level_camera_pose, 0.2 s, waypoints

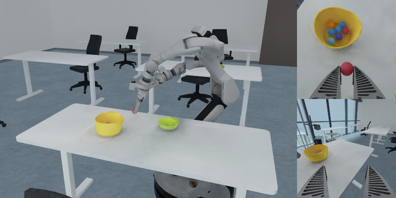R -24 642 2064, -88 37 -31, -33 1 95, 119. L -92 706 1707, -32 94 12, 4 -12 99, 37. Camera 859, 0 34 94, 100 0 0
R494661766412537469467501595119 L477677677468594512504488599037

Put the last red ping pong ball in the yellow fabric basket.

L462675675459591508500492600034
